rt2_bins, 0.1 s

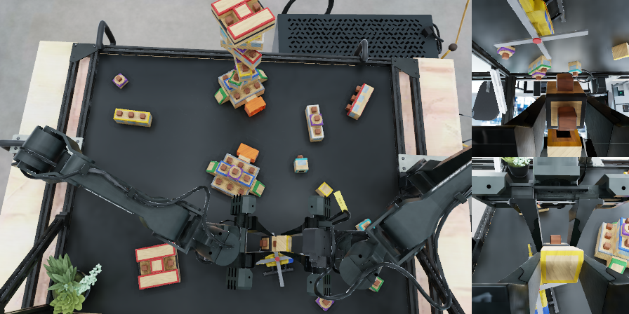R -177 -114 178, 2 82 -57, 100 -2 0, 31. L -176 -79 140, -1 -82 -57, 100 -1 0, 31. Camera -223 -13 959, 28 2 -96, 5 -100 0

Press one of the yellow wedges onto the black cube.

0 128 129 127 129 130 128 255 128 128 128 128 128 128 255
